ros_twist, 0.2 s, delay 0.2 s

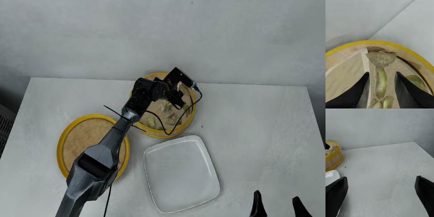R 177 -306 161, 96 -9 -26, -12 -99 -8, 102. L 549 -44 83, 42 -43 -80, -72 -69 -1, 34. Camera 149 0 777, 43 1 -90, 2 -100 -1

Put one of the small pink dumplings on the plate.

right_twist: {linear: {x: 0.000, y: 0.000, z: 0.000}, angular: {x: 0.00, y: 0.00, z: 0.00}}
right_gripper: {position: 0.102}
left_twist: {linear: {x: 0.004, y: -0.001, z: -0.040}, angular: {x: -0.01, y: -0.01, z: 0.00}}
left_gripper: {position: 0.033}
